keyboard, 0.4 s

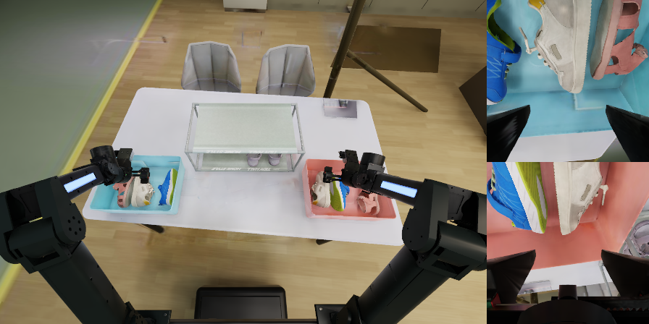R 370 721 302, -9 87 48, -99 -14 7, 82. L -443 722 302, -11 93 36, -99 -11 -3, 83. Camera 859, 0 89 45, 100 0 0

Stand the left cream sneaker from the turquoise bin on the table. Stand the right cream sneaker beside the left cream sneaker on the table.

R> a4 f39 w11 x26 L> a5 f42 w8 x8
